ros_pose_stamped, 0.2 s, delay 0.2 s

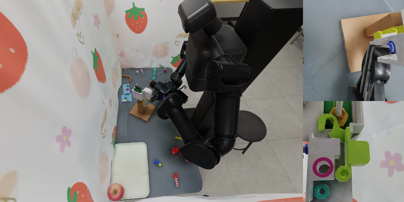R 277 22 160, 74 63 25, 15 22 -96, 9. L 194 116 182, 23 -22 -95, -71 -71 -1, 22. Camera 323 575 956, -5 -56 -83, -100 10 0
right_pose: {position: {x: 0.2774, y: 0.0225, z: 0.1599}, orientation: {x: -0.545, y: 0.276, z: -0.306, w: 0.730}}
right_gripper: {position: 0.0091}
left_pose: {position: {x: 0.1935, y: 0.1156, z: 0.1816}, orientation: {x: 0.911, y: -0.379, z: 0.149, w: 0.058}}
left_gripper: {position: 0.0223}

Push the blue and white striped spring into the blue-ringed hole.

right_pose: {position: {x: 0.2817, y: 0.0192, z: 0.1599}, orientation: {x: -0.545, y: 0.276, z: -0.306, w: 0.730}}
right_gripper: {position: 0.0000}
left_gripper: {position: 0.0220}
